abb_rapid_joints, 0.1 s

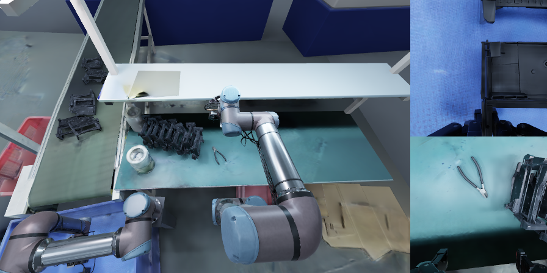R joints 94 -104 114 -117 -91 9, 448 -119 286, 30 1 -95, 8 100 3, 88. L joints 190 -7 93 -176 -98 88, -195 806 -432, 14 3 -99, -22 98 0, 15. Camera -127 -23 1032, 53 -1 -85, 3 -100 2
T_ROB_R: MoveAbsJ [93.9,-103.8,114.1,-117.4,-90.7,9.1], vmax, fine, tool0;
T_ROB_R: g_MoveTo 87.6;
T_ROB_L: MoveAbsJ [189.9,-7.4,93.0,-175.9,-97.6,88.2], vmax, fine, tool0;
T_ROB_L: g_MoveTo 15.1;

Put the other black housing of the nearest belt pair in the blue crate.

T_ROB_R: MoveAbsJ [108.8,-97.0,115.3,-124.3,-96.6,23.9], vmax, fine, tool0;
T_ROB_L: g_MoveTo 0.3;
